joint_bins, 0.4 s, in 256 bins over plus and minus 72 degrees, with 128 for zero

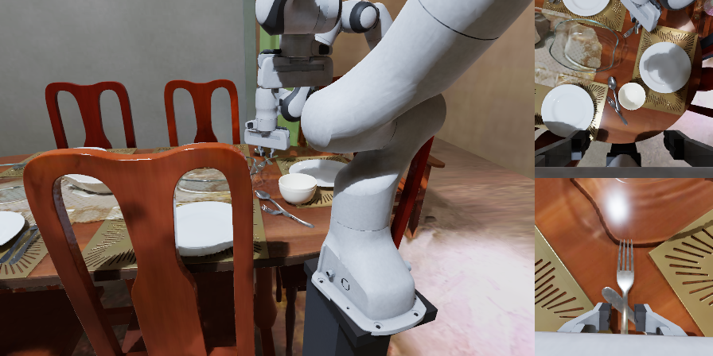R joints -14 36 -8 -119 12 154 -6, 441 -102 38, 0 0 -100, 99 -12 0, 25. L joints 0 -39 -1 -158 -1 121 45, 220 225 327, 1 -2 -100, -74 -68 1, 78. Camera -32 1017 465, 36 -84 -40, -92 -39 0

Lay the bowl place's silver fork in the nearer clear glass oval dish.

128 131 129 131 128 128 127 87 128 128 128 128 128 128 128 255
